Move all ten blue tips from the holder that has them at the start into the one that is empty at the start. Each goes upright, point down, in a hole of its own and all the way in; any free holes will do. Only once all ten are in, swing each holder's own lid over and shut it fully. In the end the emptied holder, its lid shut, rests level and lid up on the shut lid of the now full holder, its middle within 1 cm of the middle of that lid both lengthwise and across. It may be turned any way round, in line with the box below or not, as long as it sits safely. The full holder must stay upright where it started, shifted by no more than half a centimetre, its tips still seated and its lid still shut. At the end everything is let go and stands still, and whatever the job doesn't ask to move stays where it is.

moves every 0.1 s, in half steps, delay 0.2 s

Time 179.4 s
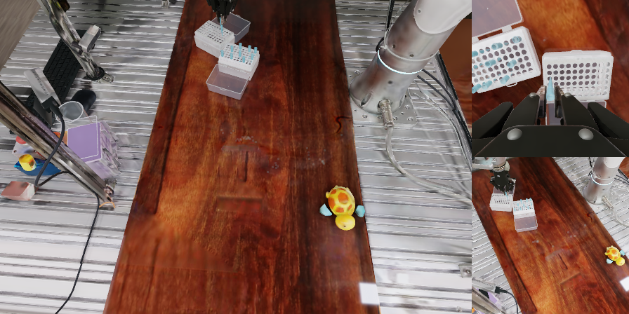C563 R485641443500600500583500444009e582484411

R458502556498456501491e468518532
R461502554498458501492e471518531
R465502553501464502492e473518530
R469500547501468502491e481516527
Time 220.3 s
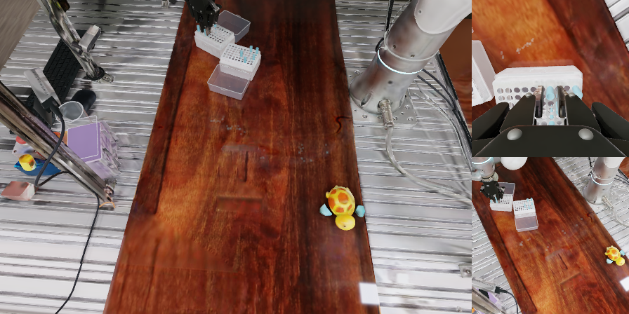C563 R473655447500600500578500438016e565492415

R500478500
R497490499
hold
hold
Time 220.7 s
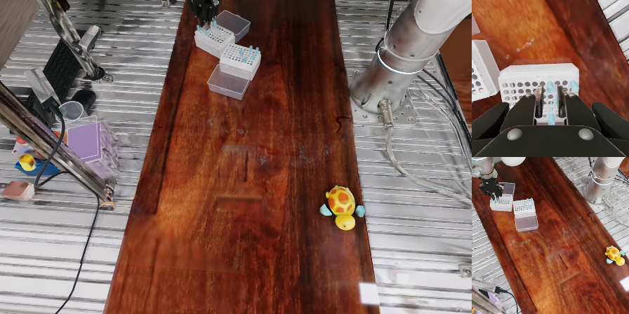C563 R473650447499600500578501438016e568490414

hold
R511498485500494500500e509494496
R541496451498480501500e535480486
R583494411498462501500e569464472
R622500386499450498500e593458463
R643508384500446496500e602460459
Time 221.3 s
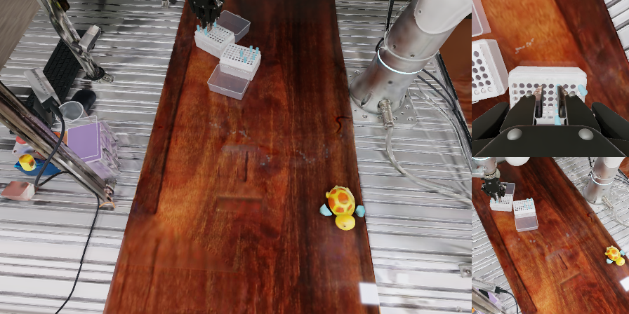C563 R478649440498600499586502449016e574487412

R640514407502452495500e592470465
R604514443503470497500e566480476
R558510477501488497500e532492489
R522506496
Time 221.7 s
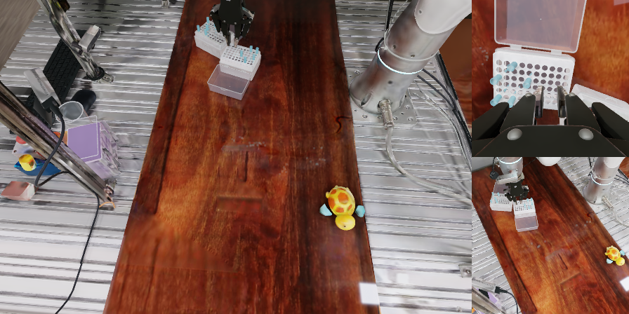C563 R500649422499600500598501478016e588481406

R504500500
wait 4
R504508500
R506514500
R506522500
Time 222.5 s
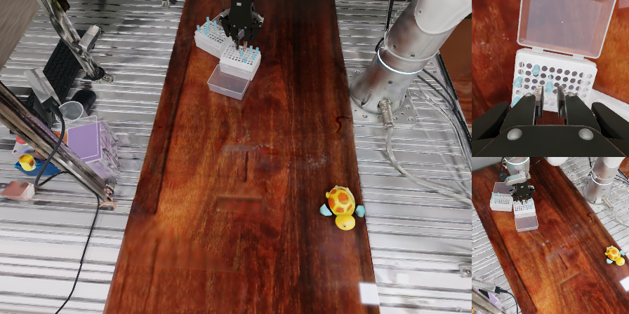C563 R503650421499600500598501480016e591481406

R506526500
R504526500
R502524499
R500518500
